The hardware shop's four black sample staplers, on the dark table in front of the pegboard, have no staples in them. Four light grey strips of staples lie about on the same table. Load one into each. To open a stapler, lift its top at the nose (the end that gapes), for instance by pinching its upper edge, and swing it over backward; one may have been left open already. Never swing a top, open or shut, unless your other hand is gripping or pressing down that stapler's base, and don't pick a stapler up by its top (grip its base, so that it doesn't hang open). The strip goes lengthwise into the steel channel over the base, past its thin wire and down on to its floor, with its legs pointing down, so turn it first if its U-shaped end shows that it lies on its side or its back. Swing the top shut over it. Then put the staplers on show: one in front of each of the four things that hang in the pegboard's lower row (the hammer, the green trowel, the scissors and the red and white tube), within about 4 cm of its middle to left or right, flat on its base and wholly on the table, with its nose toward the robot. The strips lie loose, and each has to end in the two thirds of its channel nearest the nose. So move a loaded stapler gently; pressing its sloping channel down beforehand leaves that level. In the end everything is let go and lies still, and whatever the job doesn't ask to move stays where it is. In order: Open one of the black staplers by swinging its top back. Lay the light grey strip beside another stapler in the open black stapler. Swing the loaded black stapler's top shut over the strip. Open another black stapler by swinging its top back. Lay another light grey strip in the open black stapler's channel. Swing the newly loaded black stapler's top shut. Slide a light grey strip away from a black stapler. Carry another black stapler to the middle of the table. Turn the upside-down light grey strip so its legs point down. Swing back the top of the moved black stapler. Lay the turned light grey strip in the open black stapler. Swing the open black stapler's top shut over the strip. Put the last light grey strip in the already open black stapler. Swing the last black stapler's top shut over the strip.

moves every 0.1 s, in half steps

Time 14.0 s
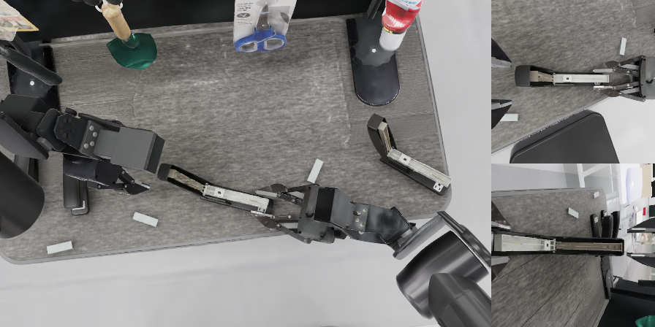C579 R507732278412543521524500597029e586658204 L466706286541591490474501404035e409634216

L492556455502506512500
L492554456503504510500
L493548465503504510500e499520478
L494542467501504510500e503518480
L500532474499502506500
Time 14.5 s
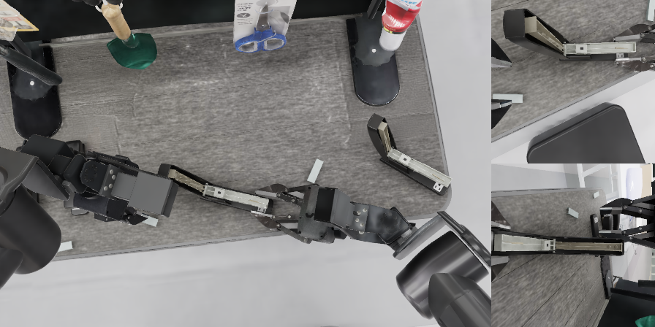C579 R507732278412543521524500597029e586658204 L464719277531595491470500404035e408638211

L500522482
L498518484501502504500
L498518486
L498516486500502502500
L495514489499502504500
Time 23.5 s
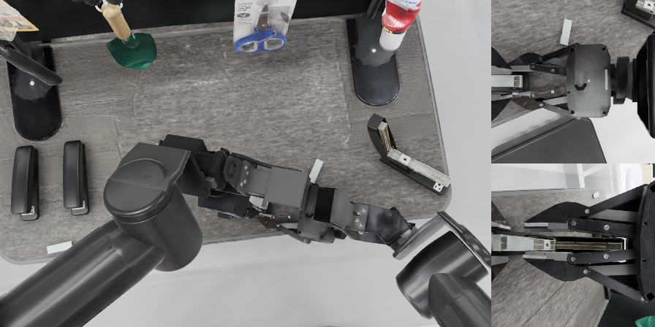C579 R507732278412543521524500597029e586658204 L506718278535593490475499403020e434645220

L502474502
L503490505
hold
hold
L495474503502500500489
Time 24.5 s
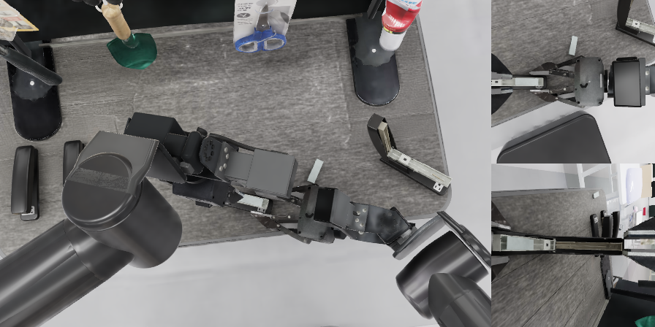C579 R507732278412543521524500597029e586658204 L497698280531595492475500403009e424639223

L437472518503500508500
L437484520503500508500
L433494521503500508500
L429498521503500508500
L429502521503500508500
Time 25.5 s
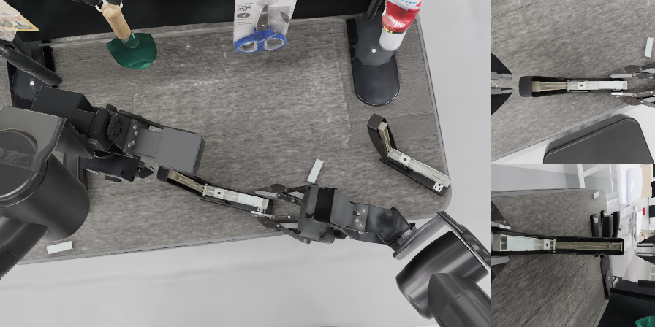C579 R507732278412543521524500597029e586658204 L466703289518598496474501403009e412633220

L480560497
L494560497
L519532491
L534502486
L557480484499500496500
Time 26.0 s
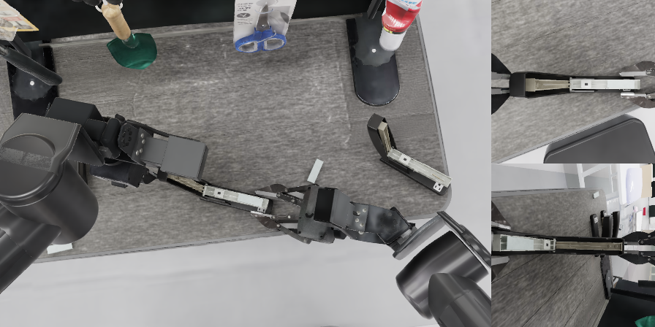C579 R507732278412543521524500597029e586658204 L467710289517598496475500403009e414635220

L567472481499500494500
L557478484
L559488484499502494500
L567496481497502494500
L567496479497502494500e534522501
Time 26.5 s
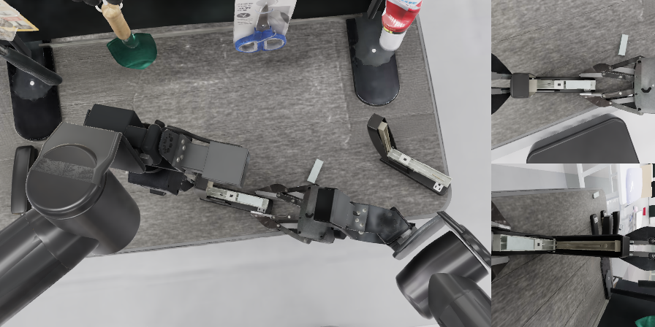C579 R507732278412543521524500597029e586658204 L483706285521598495475500403009e420637221

L565508479499502494500e537526497
L569522479499500492500
L561524480497502494500
L553536481497502495500
L555546483497500494500
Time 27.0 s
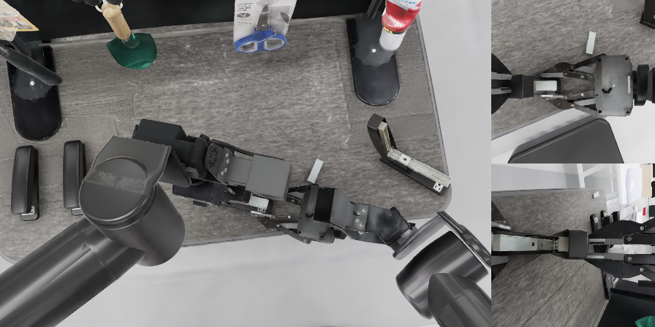C579 R507732278412543521524500597029e586658204 L497711281527596494475501403009e429642221

L539534483
L522526487
L519528493500500498500
L524534489499500496500
L522536489
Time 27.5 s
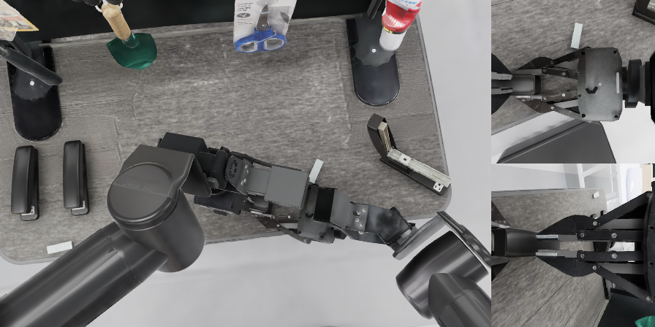C579 R507732278412543521524500597029e586658204 L503719279529595493475501403009e434645220

L507504495
L494470497
L490452503
L487450506
L493470505
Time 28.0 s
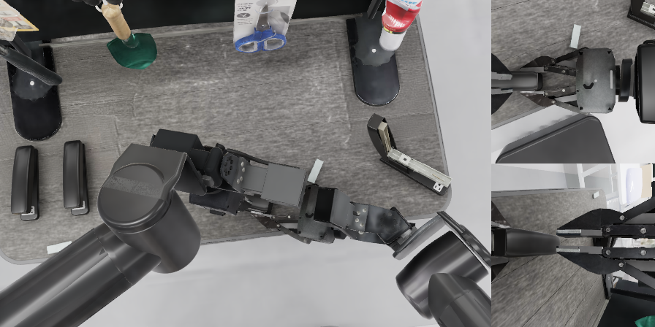C579 R507732278412543521524500597029e586658204 L502712279529595492475500403009e432644221

L499488504e491490507
L502498500e495492505
hold
hold
hold
hold
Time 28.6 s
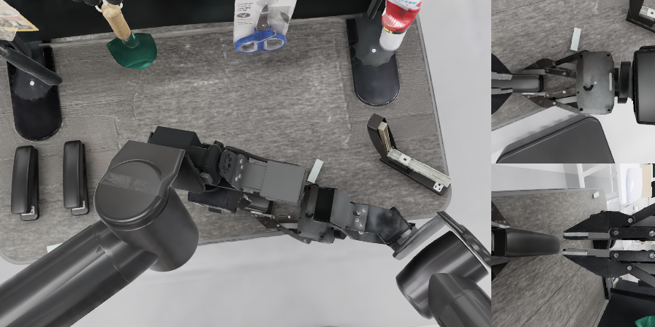C579 R507732278412543521524500597029e587658204 L502711279530595492475500403009e430643221

R501484504500506500490 L490502497499492496540
R501466508500510500490 L482504496499484492540
R504472517502520502490 L469508492498474488535
R505488525502532502490 L463508487496468485517
R503500523500536500490 L459510486496466485507
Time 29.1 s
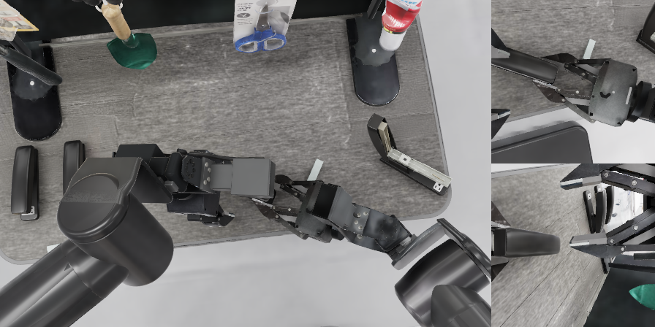C579 R508728283418543538542499591029e589658198 L495712279539592499495501400054e424646214

R495498522500534502490 L461510487498466484500
R497498524500534502490 L461510487500464484500
R497498524500534502490 L459510486500464486500
R497496524500534502490 L460510484500466486500
R496496526500536502490 L459510486502466484500
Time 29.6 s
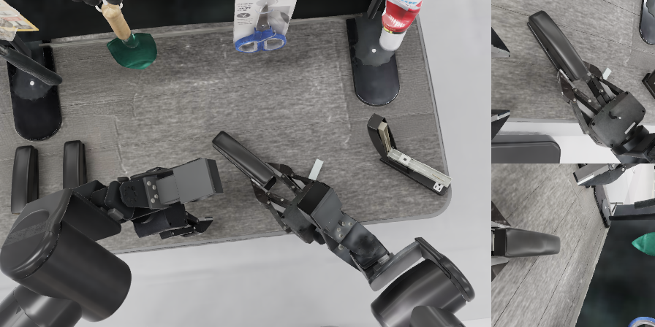C579 R509728290434543562568499573029e584661192 L485714277549586514527501404055e418652199

R496494526500536502490 L459512486504464484500
R495496525502534502490 L457512486504464486500
R496496526502534502490 L458512484504466486500
R498498526500536502490e471504506 L458512484504466486500
R498500526500536502490e474504515 L458512484506464487500
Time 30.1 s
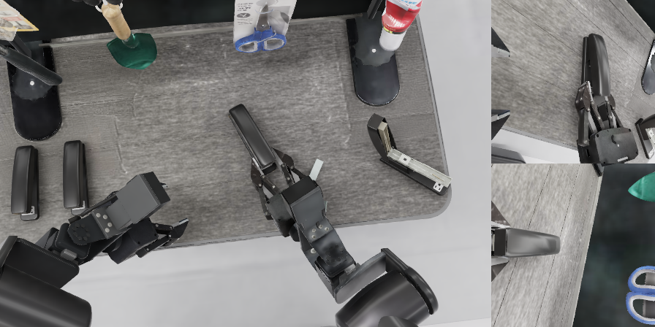C579 R510728296456543579587500548029e576663189 L475716275551579533553501415055e416656182

R494498527500532500490 L459510486506464487500
R494494531502534502490 L462510485506466487500
R494494531502536502490 L459510486510466487500
R496498528500532502490e463498531 L460512484510464487500
R495500525500528502490e472496541 L460514482508464489500
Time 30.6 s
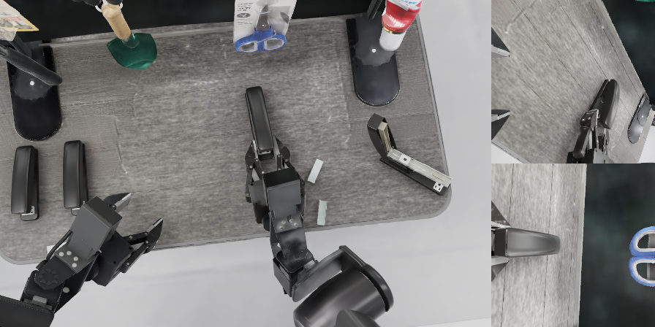C579 R510729303485543589599501516029e564664193 L463718273544569558579501439055e422659162

R497510522502516498490 L460512484510466489500
R494520513502508500490 L460512484511466491500
R497516506502502500518 L458514484511464493500
R499502504500500500518e515496526 L458516482509464491500
R502500502500500500515e525496526 L458516484511464491500
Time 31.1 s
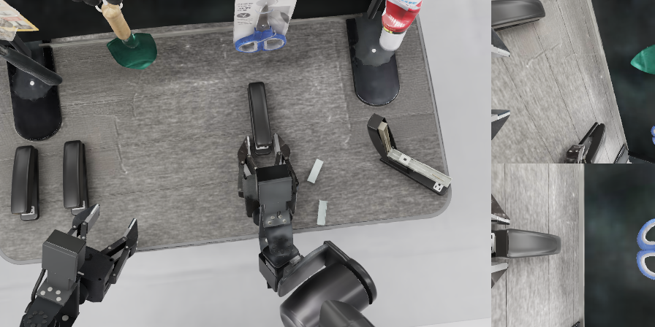C579 R509732305490543590600502510042e561663198 L453719272529559576593501463055e431660150

R503498505 L456516484511464493500e523494465
R504502503 L458516482511464495500e514492470
R504502501 L460514484510470499500
Re515496520 L480514487505482497500
Re519494523 L481512489505484497500
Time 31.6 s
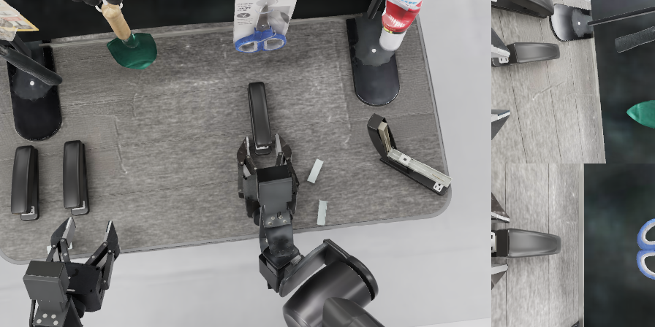C579 R509732305490542590599501510045e563662201 L443721270507549587600500491055e437659143

R501498504 L477508493506480499500e487496494
R504500503 L481512489504482499500e478494497
L489508492504490501500
L493506493502492500500
Re515494520 L491508493502492500500
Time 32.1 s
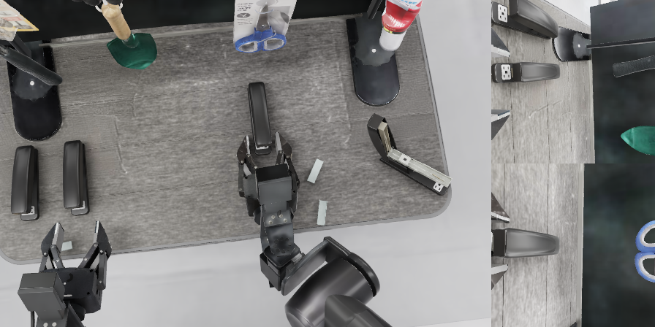C579 R510732305490542590599501510045e565662203 L439721269496544590600500504055e436659142

Re515494522 L487508494504490501500e483498504
R501498504 L485508494504488501500e477496505
L492506497502492500500
hold
hold
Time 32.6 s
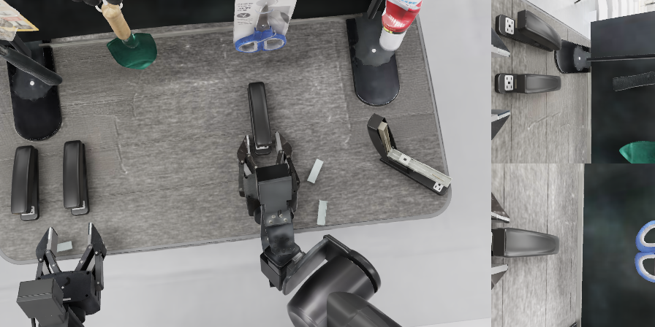C579 R510732306490542590599501511045e566661205 L436722268490542590599500511055e434658143

hold
hold
hold
hold
hold
R503492480 L498514512500500500491
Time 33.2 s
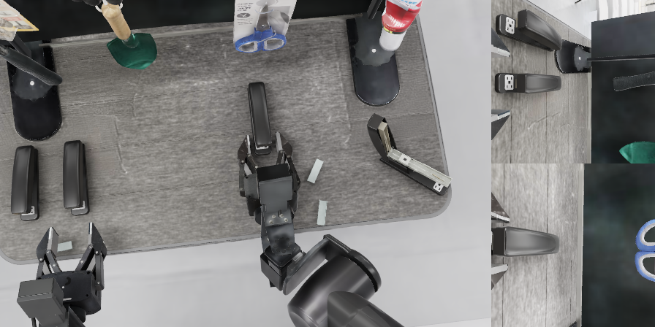C579 R510731305490542590599501511045e567661205 L436723268490542590599500511054e434659144

R505484460 L497526524500500500491
R503476446 L498526530500500500489
R503472448 L498520528502502500494e483508538
R501476462 L499512522e476504531
R502478472e535496495 L496510518
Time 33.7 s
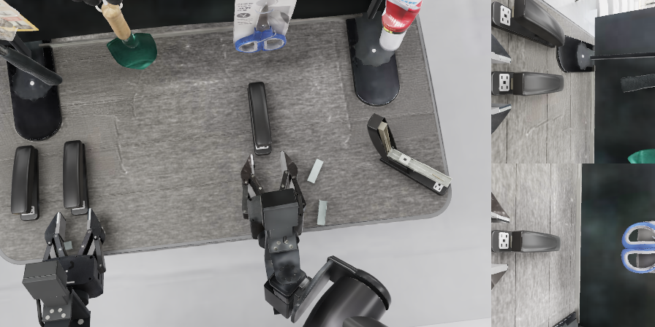C579 R511725295491542590599501510045e576662199 L436728274490542590599500511043e433661151

R501476476e530494500 L498508518
R498476484 L498508516
R498480488 L500506514
R500488488 L501504508e482498514
R499494492 L501504510e480498515
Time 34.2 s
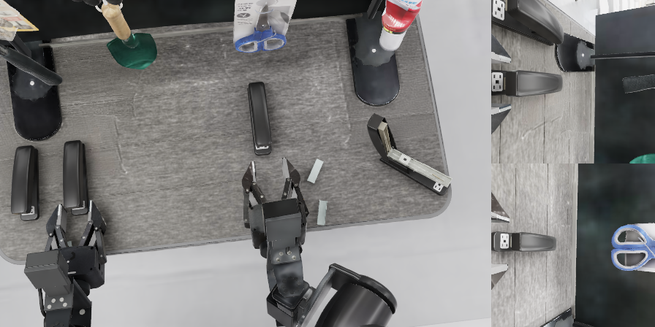C579 R512720292490542590599500511045e581661199 L435730277490542590599499511043e432662155

R499500496 L498506512
L498504514
L498506514
L501504510
L499502504500500500460
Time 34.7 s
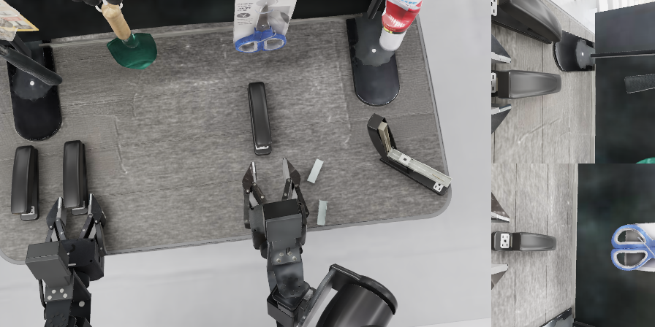C579 R512720292490542590599500511045e582661199 L435731280490542590599500511037e431662158

L500500502500500500460e485496506
L500500500500500500469e485496506
L500500500500502502472
L500500500500500500472
L500500500500498500472
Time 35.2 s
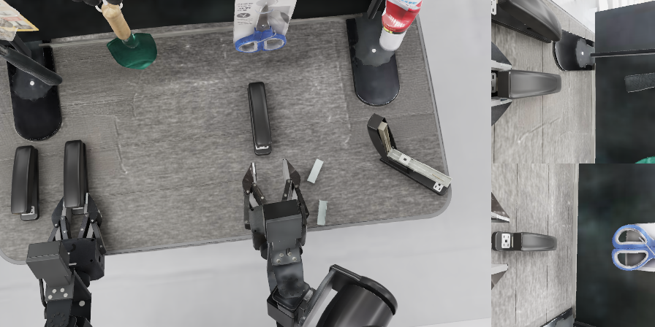C579 R512721292490542590599500511045e582661199 L435731280490542590599500511029e429662159

hold
hold
hold
hold
hold
R492498497496492499500 L502482500500506500490
